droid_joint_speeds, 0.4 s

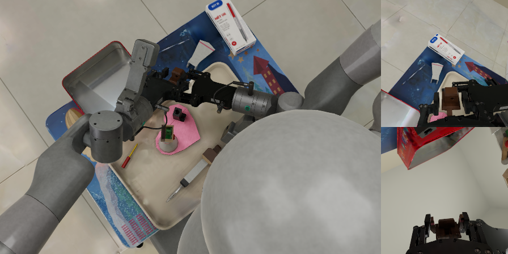R joints 38 44 -117 -93 -106 55 18, 340 -63 185, 79 57 -21, -44 78 45, 52. L joints -55 39 99 -102 -75 16 6, 352 -56 227, 25 -73 -64, -83 -50 24, 38. Camera 107 74 1241, 13 -9 -99, -59 -81 0

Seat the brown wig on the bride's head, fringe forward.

[0.00, 0.00, 0.00, 0.00, 0.00, 0.00, 0.00, 0.35, 0.02, -0.09, 0.00, 0.09, 0.00, -0.02, 0.01, 0.48]
